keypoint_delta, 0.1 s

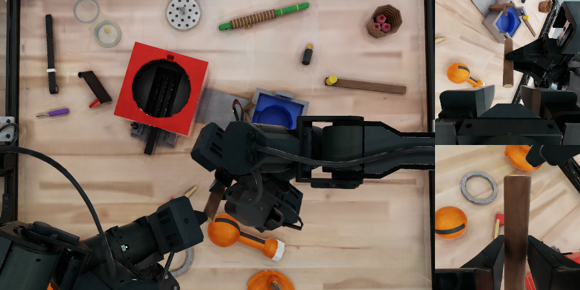R 0 657 -44, -60 72 -35, -74 -34 58, 18. L -42 612 -86, 70 68 20, 59 -72 37, 37. Camera 865, -1 100 4, 100 1 0

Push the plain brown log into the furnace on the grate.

R500500500487494510513506490 L512511504503498500497504497
